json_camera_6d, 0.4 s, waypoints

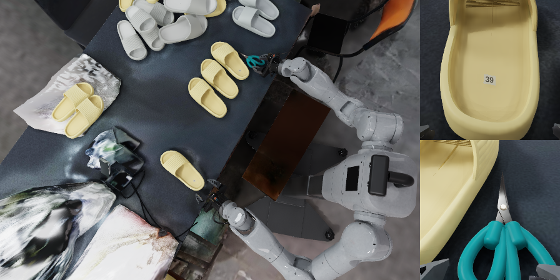R 249 -401 1425, -66 -34 67, 57 -81 16, 57. L -31 231 1300, -62 -40 68, 65 -74 15, 78. Camera 1355, 0 -20 -98
{"right": {"position": [0.249, -0.401, 1.425], "rotation": [-0.487, -0.482, -0.728, 0.567, -0.809, 0.156], "gripper": 0.057}, "left": {"position": [-0.031, 0.231, 1.300], "rotation": [-0.444, -0.533, -0.721, 0.651, -0.744, 0.149], "gripper": 0.078}}

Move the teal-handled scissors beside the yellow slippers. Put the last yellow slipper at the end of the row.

{"right": {"position": [0.235, -0.402, 1.452], "rotation": [-0.487, -0.482, -0.728, 0.564, -0.810, 0.160], "gripper": 0.053}, "left": {"position": [-0.058, 0.214, 1.323], "rotation": [-0.447, -0.533, -0.719, 0.648, -0.746, 0.151], "gripper": 0.074}}
